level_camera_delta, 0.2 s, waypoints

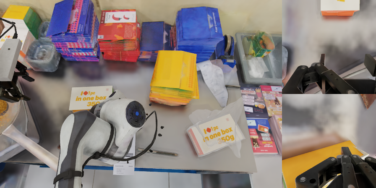R -212 704 223, -59 77 24, -81 -55 -22, 0. L -403 601 285, 26 96 1, 6 0 -100, 72. Camera 753, 1 91 41, 100 -1 0

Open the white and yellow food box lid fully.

R499494513500499499500 L500500500500500499499
